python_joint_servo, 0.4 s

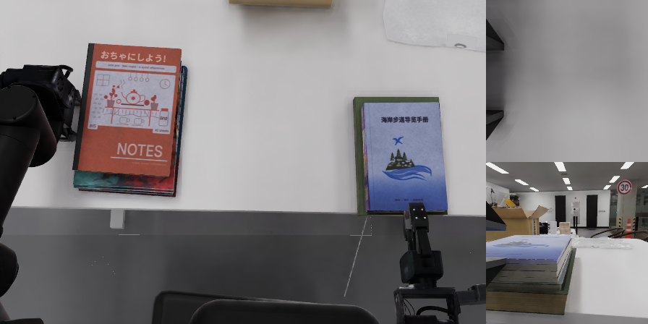R joints 26 -40 35 -100 -127 -29 34, 309 -268 76, 98 10 -17, -17 -2 -98, 29. L joints -34 39 -43 -54 148 -4 66, 451 402 8, 1 -5 -100, 100 2 1, 62. Camera 138 31 1152, 22 2 -98, 9 -100 0
right.servo_j([0.461, -0.689, 0.609, -1.746, -2.221, -0.514, 0.586])
right.gripper.move(0.029)
left.servo_j([-0.588, 0.684, -0.750, -0.942, 2.577, -0.071, 1.156])
left.gripper.move(0.062)

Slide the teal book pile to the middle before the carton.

right.gripper.move(0.030)
left.servo_j([-0.567, 0.689, -0.749, -1.013, 2.577, -0.124, 1.175])
left.gripper.move(0.060)
